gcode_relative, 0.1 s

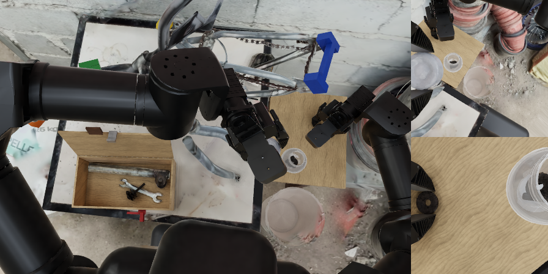R 449 -328 12, 0 0 -100, 69 73 0, 31. L 299 -106 340, -13 -42 -90, -50 81 -31, 51. Camera 155 13 1051, 22 2 -98, 9 -100 0

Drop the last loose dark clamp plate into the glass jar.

T1 G91 G1 X1.1 Y-0.1 Z1.6 A0.0 B-0.2 C0.0 S0.0
T2 G91 G1 X0.0 Y0.0 Z0.0 A0.0 B0.0 C0.0 S10.0
